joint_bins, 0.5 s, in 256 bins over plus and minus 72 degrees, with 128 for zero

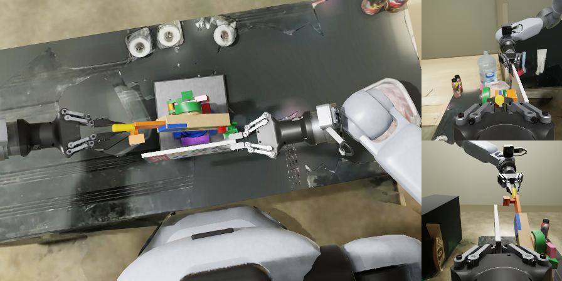R joints -69 31 11 115 36 2 -59, 281 -49 409, 3 96 -26, 100 -3 3, 8. L joints 14 -9 43 -103 -58 -18 59, 341 139 455, -2 -95 -31, -100 3 -4, 15. Camera 118 1 1500, 16 -3 -99, -18 -98 0

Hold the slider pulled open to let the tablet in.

130 130 127 126 128 128 126 0 128 128 128 128 128 128 128 0
